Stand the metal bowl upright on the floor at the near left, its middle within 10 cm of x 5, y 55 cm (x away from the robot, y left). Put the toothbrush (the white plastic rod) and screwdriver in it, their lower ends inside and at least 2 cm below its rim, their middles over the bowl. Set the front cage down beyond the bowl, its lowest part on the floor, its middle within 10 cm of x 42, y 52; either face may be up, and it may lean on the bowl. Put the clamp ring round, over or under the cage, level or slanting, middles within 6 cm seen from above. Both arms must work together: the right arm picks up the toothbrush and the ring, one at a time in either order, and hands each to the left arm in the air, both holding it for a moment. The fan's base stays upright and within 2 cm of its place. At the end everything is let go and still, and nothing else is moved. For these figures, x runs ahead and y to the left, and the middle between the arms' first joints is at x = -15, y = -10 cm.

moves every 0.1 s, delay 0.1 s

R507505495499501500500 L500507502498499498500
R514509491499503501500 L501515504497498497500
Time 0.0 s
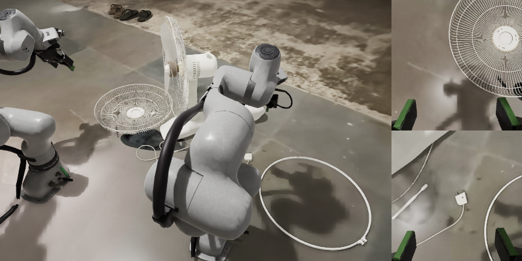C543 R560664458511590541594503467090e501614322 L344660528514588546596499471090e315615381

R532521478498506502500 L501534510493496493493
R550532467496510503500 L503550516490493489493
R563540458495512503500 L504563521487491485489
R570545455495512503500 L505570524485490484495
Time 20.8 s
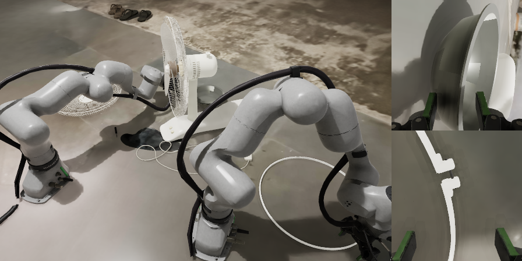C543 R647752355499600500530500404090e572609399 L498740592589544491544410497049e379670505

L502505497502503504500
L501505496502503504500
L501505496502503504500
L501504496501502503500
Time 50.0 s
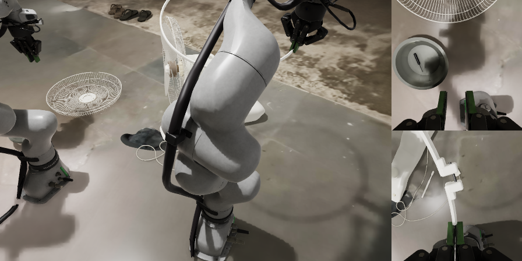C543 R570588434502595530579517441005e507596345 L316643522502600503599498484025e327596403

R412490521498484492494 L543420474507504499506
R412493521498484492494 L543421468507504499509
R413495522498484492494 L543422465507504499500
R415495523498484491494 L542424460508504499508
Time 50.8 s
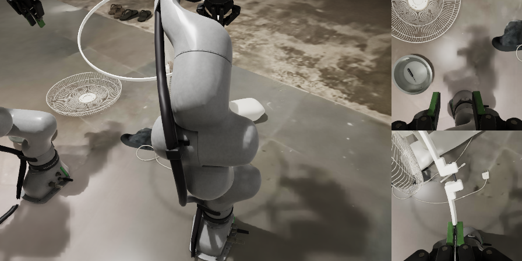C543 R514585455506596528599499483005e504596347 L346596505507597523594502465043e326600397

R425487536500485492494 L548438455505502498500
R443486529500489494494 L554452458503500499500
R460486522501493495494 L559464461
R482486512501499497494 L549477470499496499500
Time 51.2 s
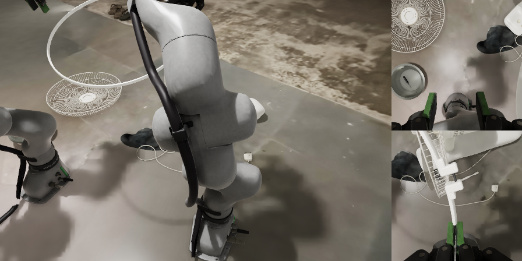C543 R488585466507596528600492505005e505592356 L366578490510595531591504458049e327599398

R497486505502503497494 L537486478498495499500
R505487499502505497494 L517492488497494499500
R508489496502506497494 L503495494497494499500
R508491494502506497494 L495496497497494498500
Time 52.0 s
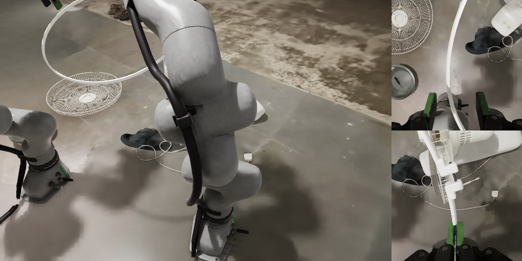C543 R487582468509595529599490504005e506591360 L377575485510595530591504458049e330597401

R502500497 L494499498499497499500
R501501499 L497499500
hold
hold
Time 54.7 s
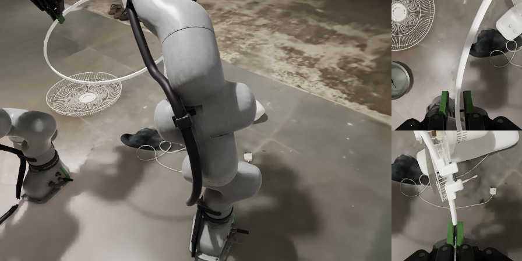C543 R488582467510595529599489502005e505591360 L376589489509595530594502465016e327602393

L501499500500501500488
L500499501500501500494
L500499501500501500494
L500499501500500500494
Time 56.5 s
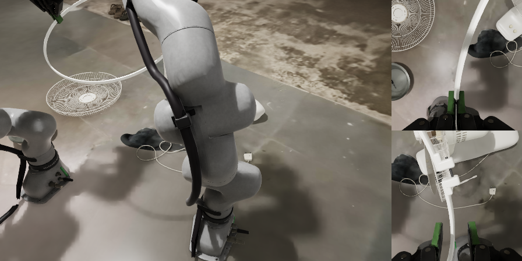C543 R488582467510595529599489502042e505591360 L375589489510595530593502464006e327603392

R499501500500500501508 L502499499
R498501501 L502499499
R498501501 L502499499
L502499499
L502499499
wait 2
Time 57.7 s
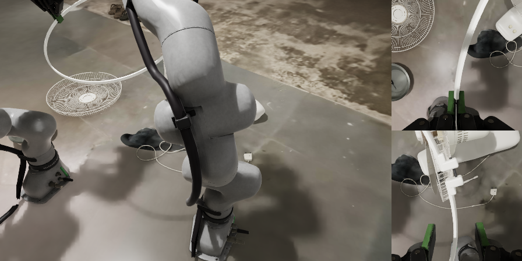C543 R487580467509595530599490503050e505591360 L376588489510595531593502464006e327602393

R518473489497505502500 L463501521498497500494
R539485492494511504500 L443501532497496501494
R565503497491517506500 L428505542497495502494
R581515499489521508500 L422508546497495502494
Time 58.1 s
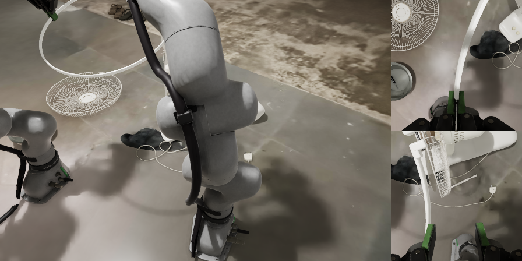C543 R493575464508595529600492499050e507591362 L367588495511595529594500467006e327601395

R585526499488522509500 L423514547497494503494
R583534498488522509500 L426518547497494504494
R572543497488521509500 L431524547497494504494
R563550498489520509500 L434529546497495505494
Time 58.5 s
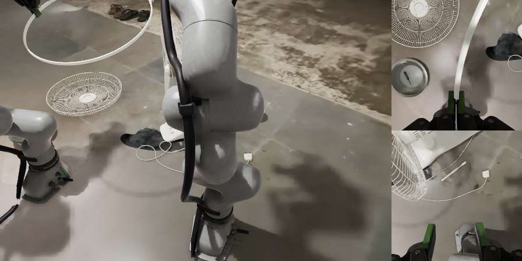C543 R519582465504598519597500477050e510590364 L345591509509596526596498473006e325598400

R550559501490519509500 L437535546497495505494
R541566505491520508500 L439539545497495505494
R529577507492520507500 L442545544497494505494
R520584507492520507500 L445549543497494506494
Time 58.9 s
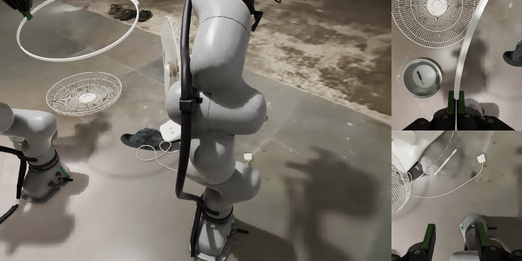C543 R536599467497600508591506460050e511590364 L327599523506597523598499479006e325595407

R512590507492520507500 L448555541496495506494
R508593506493520507500 L452559540496495507494
R507594507493520506500 L455565540496495507494
R507594507493520506500 L458569540496495507494
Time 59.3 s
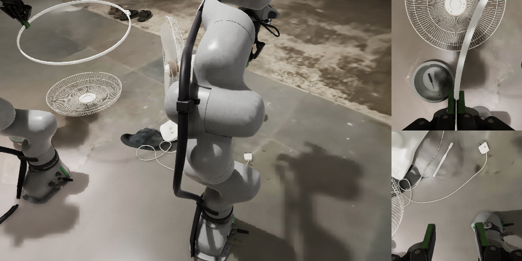C543 R542625471490599501582509444050e510590363 L312614537501598519599502487006e325592415

R507593507493520506500 L462574539496495507494
R508593509492520506500 L465577538496496508494
R508592511492520506500 L467579538496495508494
R509592513491519506500 L468580537496495508494
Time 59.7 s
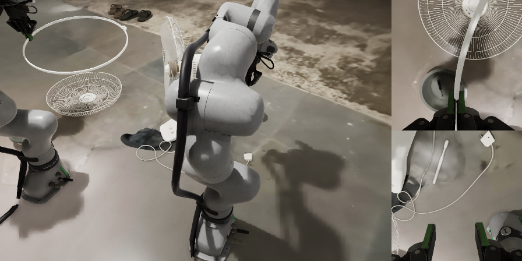C543 R544654474482598497570510429050e510589365 L301635551496599515600505493006e325589425

R509592515491519506500 L469580537495494508494
R509592516491519507500 L469580538495494508494
R507591518491518507500 L470579538495494508494
R505591519491517506500 L470579539496494508494
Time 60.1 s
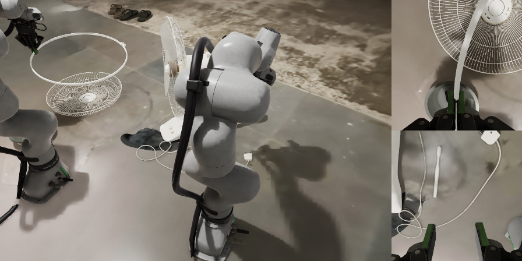C543 R547683477474596494555510417050e516588375 L292659563490599510599510499006e325588439

R500590522492514505508 L470578540496494508494
R495590524493512504508 L469577540495494508494
R486588527495508503522 L469575542495494508494
R479588530496506503515 L468574545495494508494
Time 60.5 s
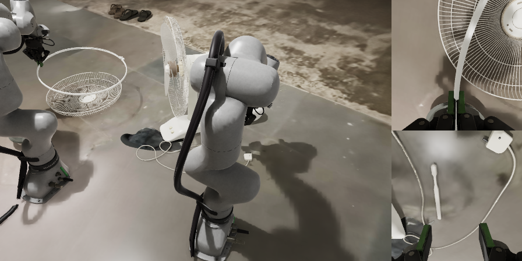C543 R548710481468595493542507410059e524589391 L284683574485599505599514505006e324590459

R473586531497503502529 L469571545495495508494
R469585532497502501519 L470569545496495508494
R473569526497501501517 L477554538497496506494
R477553521498501502511 L483539531498497505494
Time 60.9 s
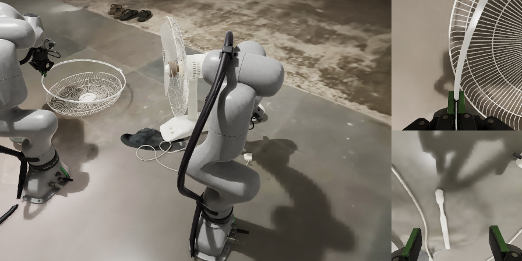C543 R542736487468594492539506408083e532594408 L275705585480598499597520511006e323598479

R482537517 L491519520499499504494
R486526514 L496505513
R488517513 L500497507
R488512512 L502494503
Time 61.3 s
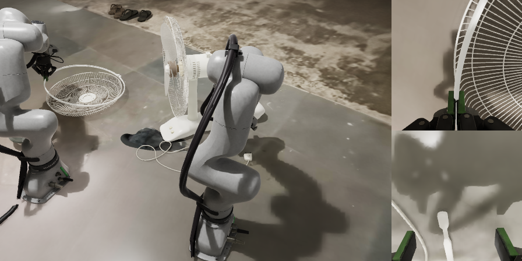C543 R539749488467594491538505408090e536599418 L271714591477597496596523513006e322605489

R490507512 L502495500
R491504511 L503496499
R492501511 L503497499
R492500511 L503497498
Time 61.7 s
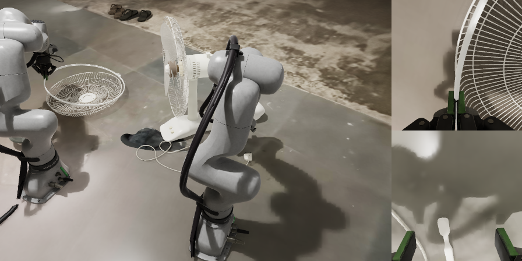C543 R538751489467594491538505408090e537601420 L271714592477597497596524513006e322605489

R492500511 L503497498
R492500510 L502497498
R492501509 L500497497
R495501505 L499498496
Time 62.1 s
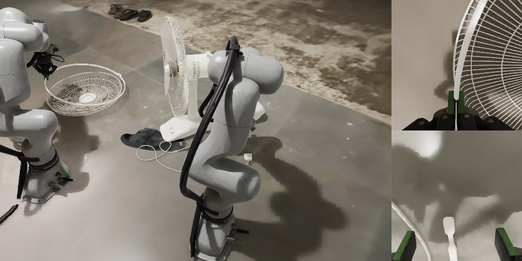C543 R537751490467594492538505408090e537601421 L272713593476597497596524512006e322605489

R497501502 L499499496
L500501496
L501501496
R500498498 L501501497
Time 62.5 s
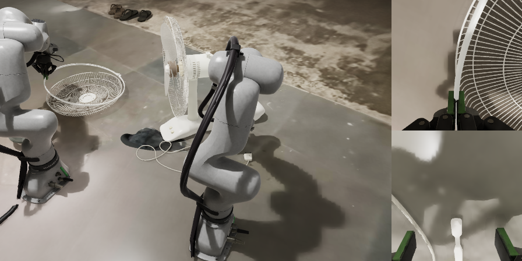C543 R536751492466594492539506408090e537602422 L271713592476597497596525512006e323604489

R500498498 L501501498
R500498498
R501498498
R501498498
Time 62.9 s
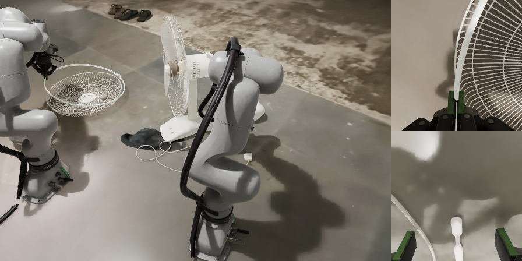C543 R536751492466594491538505408090e537602422 L272713592476597497596524512006e323604489

R501498499
R501498499
R501498499
hold
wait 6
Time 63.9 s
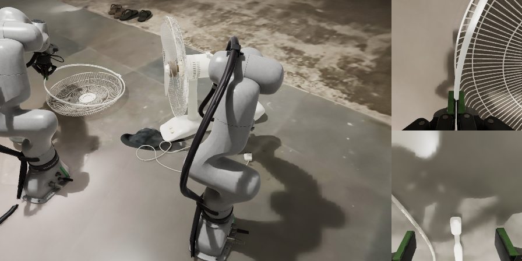C543 R536751492466593491538505408090e537602422 L272713592476597497596524512006e323604489

hold
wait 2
R500501498500500499469 L500505501
R500501498500500499469 L500510500
R500501498500500499460 L501522500
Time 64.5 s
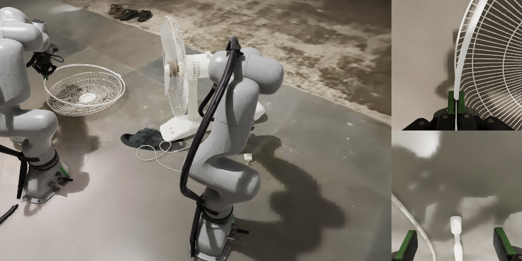C543 R536751492466593491538505408082e537602422 L272713591476597497596524512006e323604489

R500500499500501499462 L501532500
R500500500500501499460 L500536502
R500500501500501499460 L500535503
R500501501500500499460 L499527504
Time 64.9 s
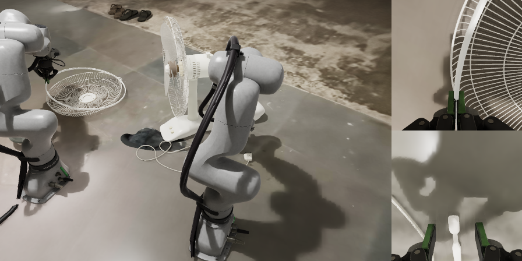C543 R536751491466593491538505408045e537601421 L272720590476597497596524512006e323605490

R500501501500500499460 L499520505
R500501501500500500469 L500512504
R500501501500500500478 L500508504
R500501501501500500488 L500506503500500499534
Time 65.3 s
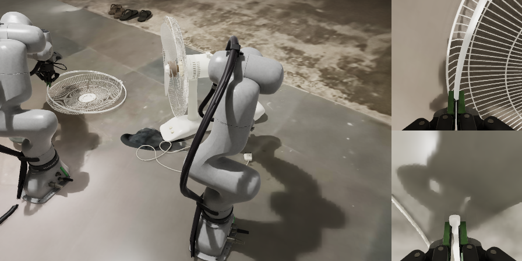C543 R536751491466594491538505408011e537601421 L272725591475597497596525512006e323607492

R500501501501500500489 L500506503500500499534
R500501501501500500489 L500506503500500499533
R500501501501500500489 L500506503500500499523
L500505503500500499514
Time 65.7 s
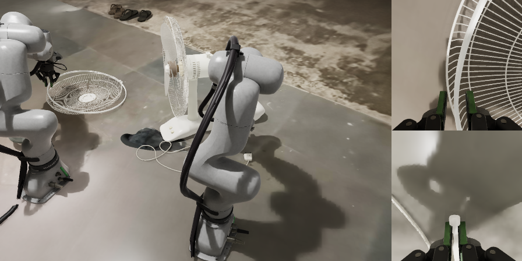C543 R536751491466594491538505408011e537601421 L272725591475597497596525512030e322607493

L500504503
L500502504
L499501504
L499500503
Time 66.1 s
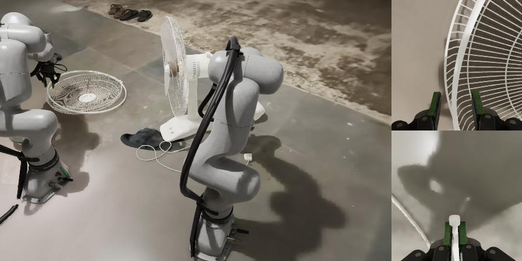C543 R536751491466594491538505408011e537601421 L272726591476597496596525512040e322608493

L500499503
hold
hold
hold
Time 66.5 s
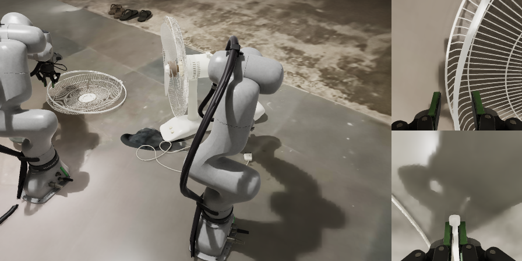C543 R536751491466594491537505407011e537601421 L272726592476597497596524513040e322608493

hold
hold
R501497499 L502489499
R502493497 L505478499
